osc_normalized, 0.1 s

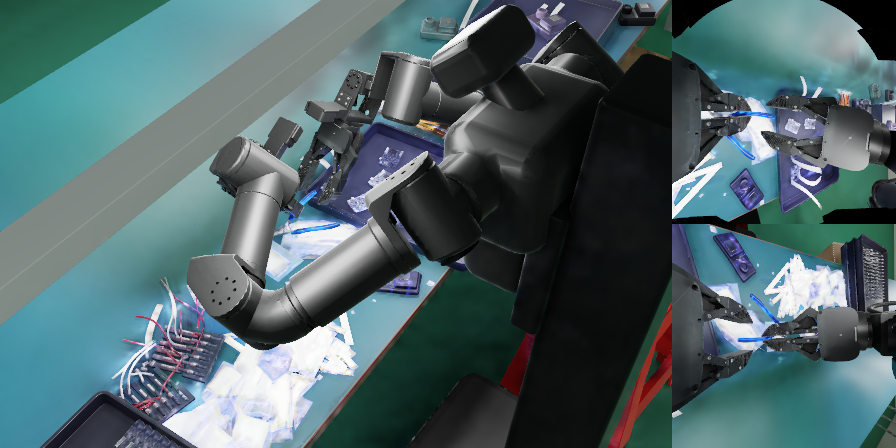R 406 25 109, 8 56 -83, 99 -9 4, 53. L 408 77 100, 4 -55 -83, -100 -9 1, 10. Camera -427 951 1253, 45 -55 -70, -77 -64 0

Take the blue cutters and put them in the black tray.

[0.000, 0.000, 0.000, 0.000, 0.000, 0.000, 0.01, 0.001, -0.001, 0.012, -0.002, -0.004, 0.001, 1.00]
